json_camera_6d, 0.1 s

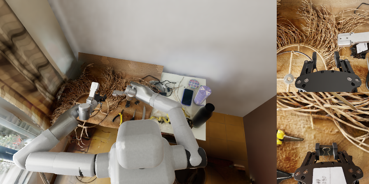R -91 102 1335, -20 44 88, 27 -84 48, 28. L -254 23 1128, 17 -36 92, 98 18 -11, 39. Camera 1224, 0 -50 -86
{"right": {"position": [-0.091, 0.102, 1.335], "rotation": [-0.943, -0.329, -0.045, 0.268, -0.836, 0.479], "gripper": 0.028}, "left": {"position": [-0.254, 0.023, 1.128], "rotation": [0.126, -0.918, -0.377, 0.978, 0.179, -0.107], "gripper": 0.039}}

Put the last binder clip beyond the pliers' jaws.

{"right": {"position": [-0.092, 0.104, 1.338], "rotation": [-0.944, -0.326, -0.045, 0.266, -0.836, 0.481], "gripper": 0.000}, "left": {"position": [-0.254, 0.022, 1.128], "rotation": [0.126, -0.918, -0.376, 0.978, 0.178, -0.108], "gripper": 0.040}}
